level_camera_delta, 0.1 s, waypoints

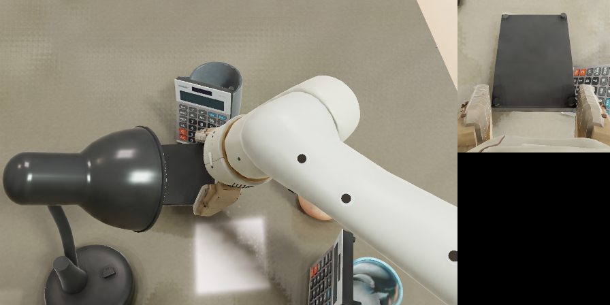R -40 589 393, -46 82 34, 0 -38 92, 103. Camera 671, 0 81 59, 100 0 0

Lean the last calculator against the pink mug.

R487480506515472485459
